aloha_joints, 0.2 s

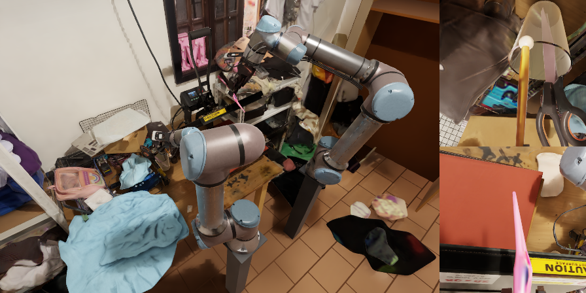R joints 120 -101 85 -96 -88 24, 350 66 490, 33 23 -92, -16 97 18, 21. L joints 69 -90 139 -189 -65 -36, 562 356 222, 81 15 -57, -34 91 -25, 6. Camera -302 691 1018, 56 -47 -69, -64 -76 0
[1.208, -1.576, 2.421, -3.292, -1.138, -0.629, 0.06, 2.097, -1.765, 1.475, -1.681, -1.533, 0.420, 0.24]

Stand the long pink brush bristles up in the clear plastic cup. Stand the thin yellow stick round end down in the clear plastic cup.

[1.205, -1.411, 2.372, -3.560, -1.146, -0.114, 0.00, 2.101, -1.765, 1.477, -1.685, -1.536, 0.426, 0.00]
